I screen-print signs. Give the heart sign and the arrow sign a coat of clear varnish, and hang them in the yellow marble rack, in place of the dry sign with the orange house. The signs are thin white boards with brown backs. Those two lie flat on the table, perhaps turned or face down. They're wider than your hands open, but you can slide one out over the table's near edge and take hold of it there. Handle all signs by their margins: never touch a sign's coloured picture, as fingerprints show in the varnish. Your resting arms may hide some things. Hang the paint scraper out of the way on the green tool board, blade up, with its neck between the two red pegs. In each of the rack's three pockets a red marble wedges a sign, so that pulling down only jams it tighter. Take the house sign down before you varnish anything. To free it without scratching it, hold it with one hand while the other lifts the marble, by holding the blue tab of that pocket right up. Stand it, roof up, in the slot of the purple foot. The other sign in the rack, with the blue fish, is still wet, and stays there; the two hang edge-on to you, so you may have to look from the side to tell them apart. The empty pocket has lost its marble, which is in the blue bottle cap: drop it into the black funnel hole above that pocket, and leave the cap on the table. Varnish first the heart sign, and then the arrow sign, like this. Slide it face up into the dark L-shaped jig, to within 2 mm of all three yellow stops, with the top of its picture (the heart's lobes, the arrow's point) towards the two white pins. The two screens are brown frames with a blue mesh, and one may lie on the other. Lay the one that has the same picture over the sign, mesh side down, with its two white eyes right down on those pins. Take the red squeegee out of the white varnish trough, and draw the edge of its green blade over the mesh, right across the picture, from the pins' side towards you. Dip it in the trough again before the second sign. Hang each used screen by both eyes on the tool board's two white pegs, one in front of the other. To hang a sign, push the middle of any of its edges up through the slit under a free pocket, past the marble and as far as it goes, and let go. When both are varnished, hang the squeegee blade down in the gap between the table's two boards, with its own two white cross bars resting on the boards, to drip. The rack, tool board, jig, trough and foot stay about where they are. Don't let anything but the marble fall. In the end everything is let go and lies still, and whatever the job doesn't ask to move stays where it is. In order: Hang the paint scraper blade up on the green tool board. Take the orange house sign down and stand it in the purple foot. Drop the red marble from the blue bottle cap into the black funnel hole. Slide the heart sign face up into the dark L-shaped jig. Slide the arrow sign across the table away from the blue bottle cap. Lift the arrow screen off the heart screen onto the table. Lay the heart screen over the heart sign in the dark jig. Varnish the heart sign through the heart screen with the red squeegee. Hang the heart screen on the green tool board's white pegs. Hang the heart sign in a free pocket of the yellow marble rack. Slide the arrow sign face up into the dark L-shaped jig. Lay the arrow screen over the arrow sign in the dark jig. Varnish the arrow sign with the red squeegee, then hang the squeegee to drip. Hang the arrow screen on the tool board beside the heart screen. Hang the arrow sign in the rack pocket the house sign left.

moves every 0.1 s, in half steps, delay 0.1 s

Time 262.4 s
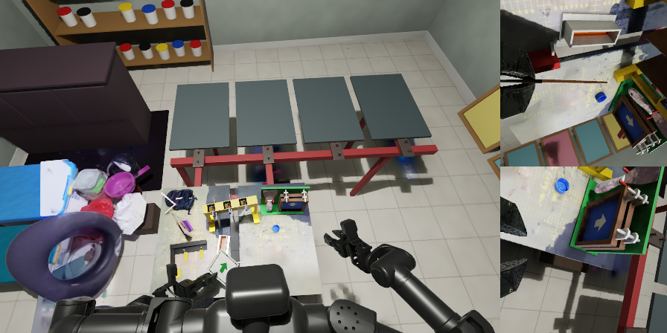C561 R583785317481582555594500533029e627692216 L457809279572554543567432472004e367705232

L584494595537502535497
L589502590535484533497
L587508590533470533497
L588506580528458528497
L584504573522450526497e629682493
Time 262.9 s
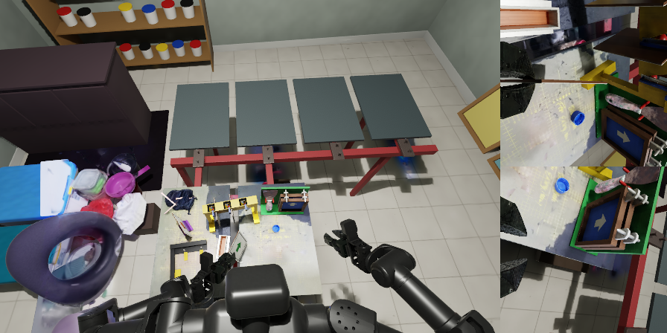C561 R583785317481582555594500533029e627692216 L475812303544560567590472467004e377734227

L585500567512446525497e661668516
L588490570506448525497
L580486569502454520497
L571492564499458516497
L540518550499476510497
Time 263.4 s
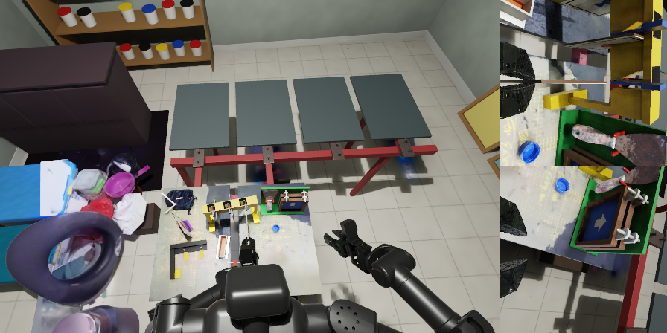C561 R583785317481582555594500533029e627692216 L492811320493559580599497511004e416770230

L521540538500492504497e562512501
L491550535e526504496
L493542534
L486522545
L485504555
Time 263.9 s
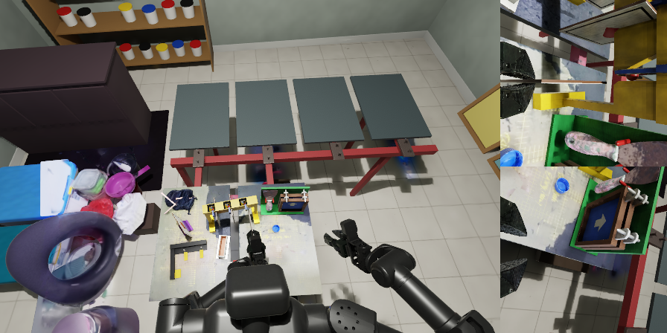C561 R583785317481582555594500533029e627692216 L495820331485559579598501518004e431774234

L485498557
L485498557
L488498551
L488498549
L493500534
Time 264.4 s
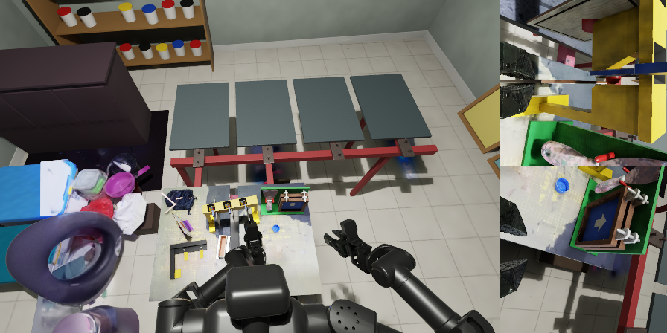C561 R583785317481582555594500533029e627692216 L491820344485559579598501518004e432773241

L494498524e492494525
L499500510e490496519
L498498504
L502502498
L502504498
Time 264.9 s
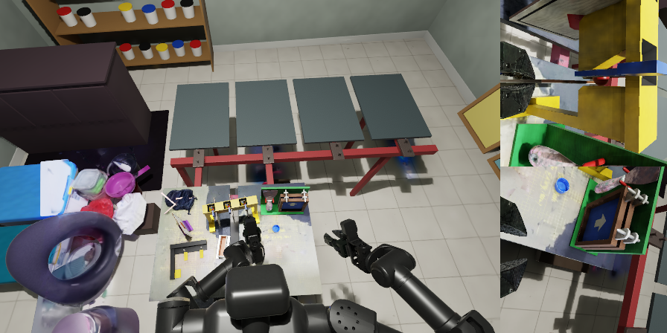C561 R583785317481582555594500533029e627692216 L490819348484559579598501519004e431773245

L502502498
L502502498
L502502498
L502502498
L502502498
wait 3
L500496500
L498488500
L498486502502500500497
L498484504
L498484502
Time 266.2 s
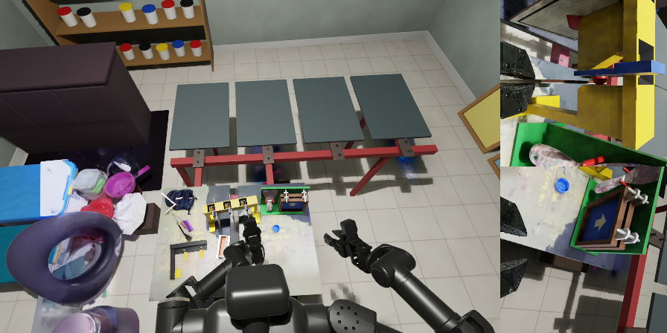C561 R583785317481582555594500533029e627692216 L490818347485559579598501518004e430772245

L500486502
L500484504
L498482502
L500480504
L498484502
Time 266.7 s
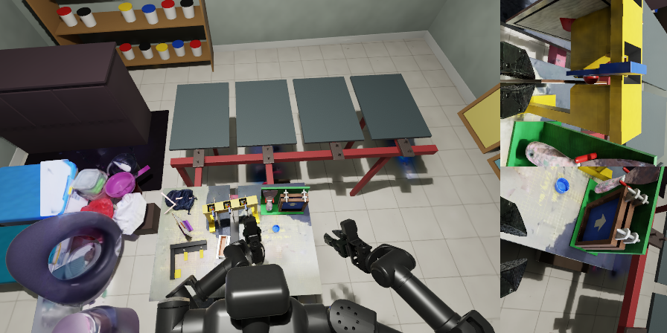C561 R583785317481582555594500533029e627692216 L490815347485559579598501518004e430772246

L498484502
L498482502
L498482504
L500480504
L498480504
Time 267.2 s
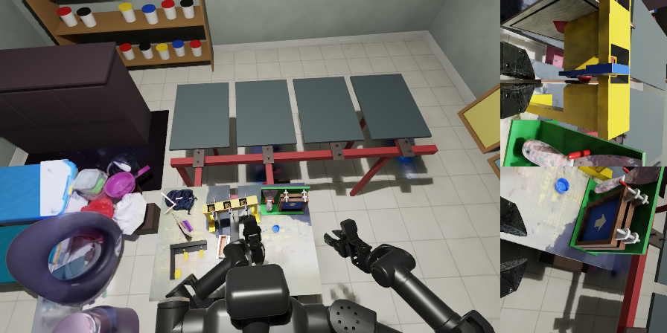C561 R583785317481582555594500533029e627692216 L490811347485559579598501518004e430772246

L500480504
L500480504
L498486502
L500486502
L500484502
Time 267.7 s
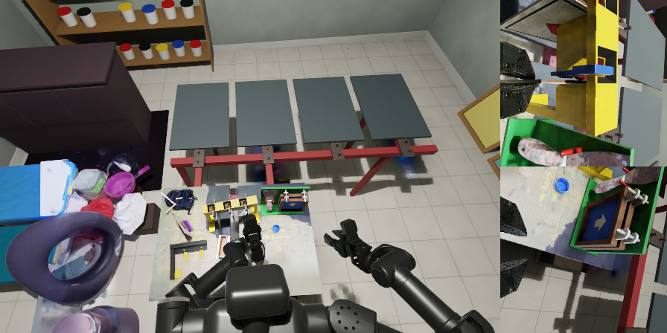C561 R583785317481582555594500533029e627692216 L491808347485559579598501518004e430772247

L500482502
L500482504
L500484502
L500482502
L502482502
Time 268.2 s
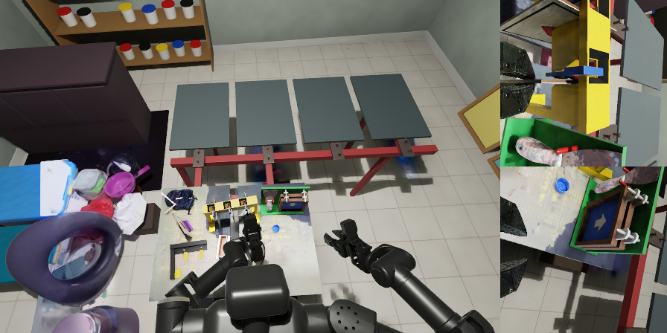C561 R583785317481582555594500533029e627692216 L490805347485559579598501518004e430772248

L502484504
L502484504
L502484502
L502484502
L502486502e511504493
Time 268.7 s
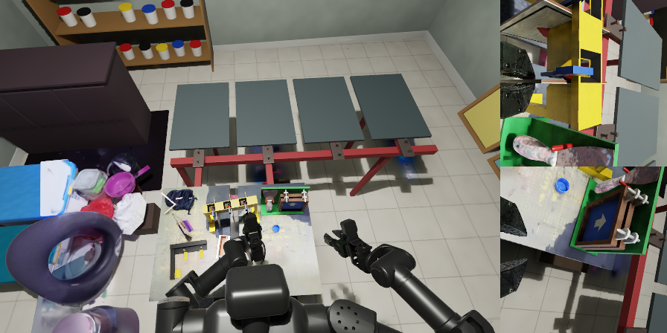C561 R583785317481582555594500533029e627692216 L491802347485559579598501518004e430772248

L502486502e513504491
L504490498
L502490500
L502488500
L504490502
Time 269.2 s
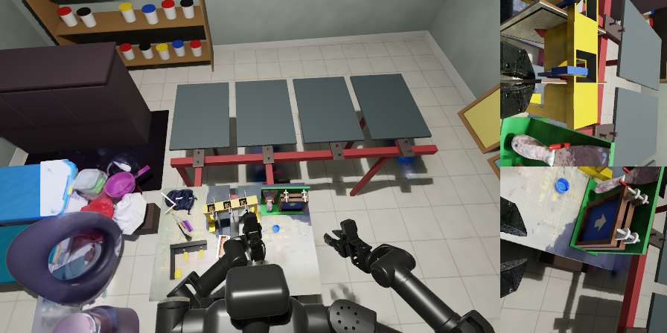C561 R583785317481582555594500533029e627692216 L491801348484559579598501518004e431772248

L500500500500500500497
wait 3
L500498500500500500523
L500498500500500500523
L500500500500500500519
L500500500500500500508
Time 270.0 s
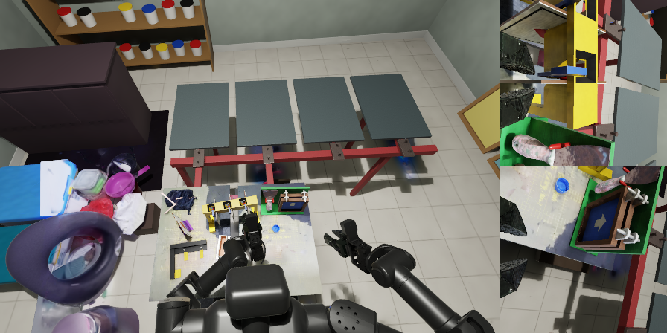C561 R583785317481582555594500533029e627692216 L491801348485559579598502518021e431772248

hold
hold
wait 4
L504500478
L510500455
L501504440500502498500
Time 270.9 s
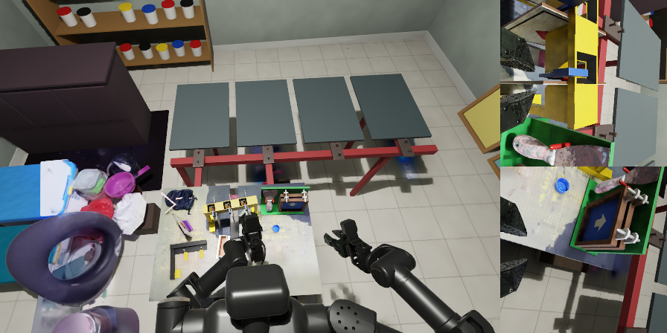C561 R583785317481582555594500533029e627692216 L491800345484559579598502519026e430772246

L487504437501504494500
L445504443505508488500
L416504449507512485500e377466411
L388508452507510485500e359442408
L388506450507510483500
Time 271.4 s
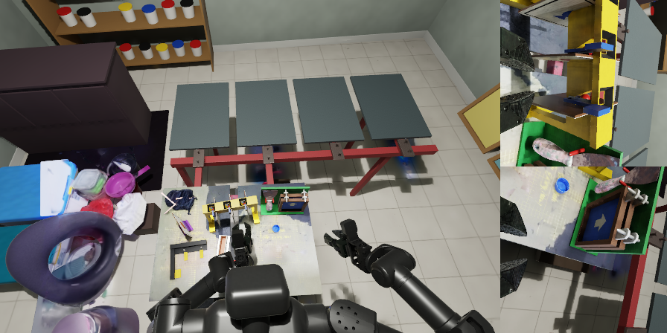C561 R583785317481582555594500533029e627692216 L480800332496556583599491511026e412767231

L384508450505512486500
L386510450501514488500
L388510468484520503500
L391512483468526517500
L422490516468528525500
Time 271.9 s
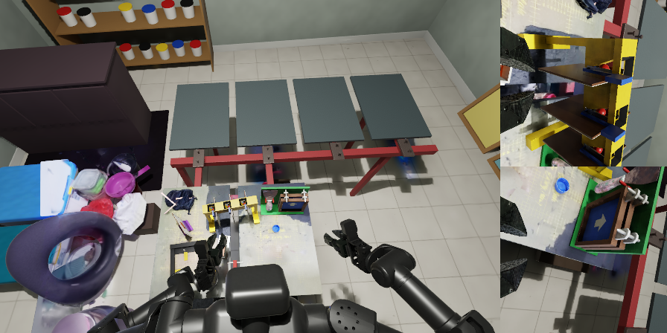C561 R583785317481582555594500533029e627692216 L453803322513561578598481498026e380740222

L451492528465526531500e473446578
L475480540478518524500
L480478542489512517500
L492492523491508509500
L494492520495504508500
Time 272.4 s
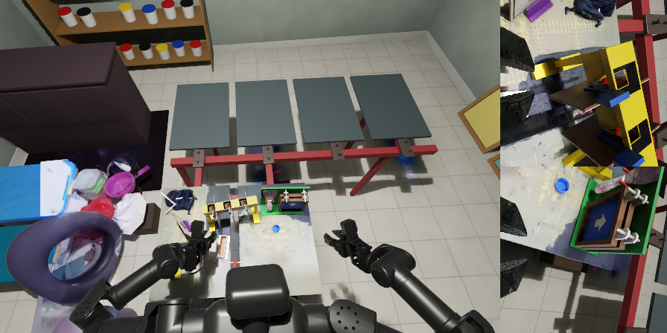C561 R583785317481582555594500533029e627692216 L444803325511581558598498483026e373729236

L497496508
L499498506
hold
hold
hold
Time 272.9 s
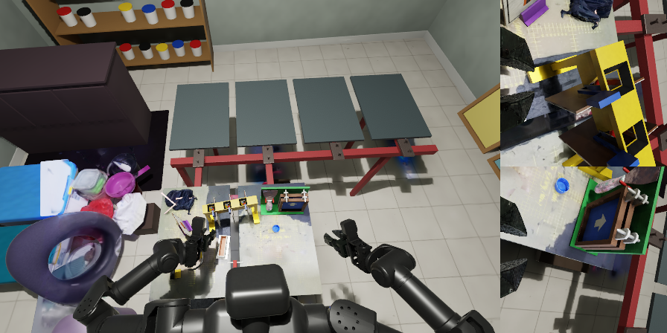C561 R583785317481582555594500533029e627692216 L443803327510582556598501482026e374731239

hold
hold
hold
hold
hold
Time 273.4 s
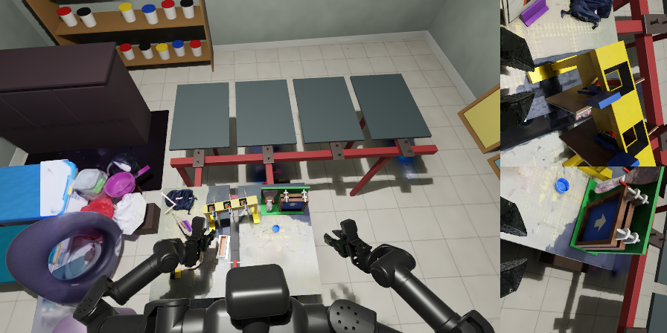C561 R583785317481582555594500533029e627692216 L443803327510582556598501482026e374731239

hold
hold
hold
hold
hold
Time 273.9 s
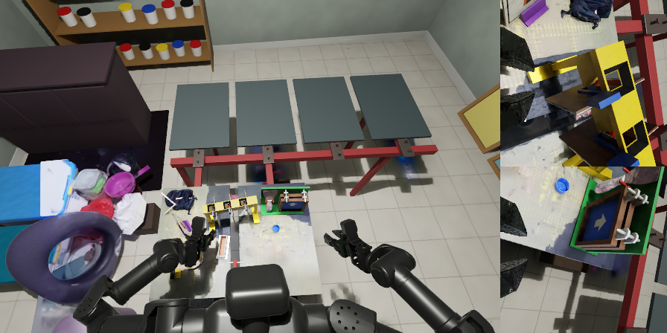C561 R583785317481582555594500533029e627692216 L443803327510582556598501482026e374731239

done
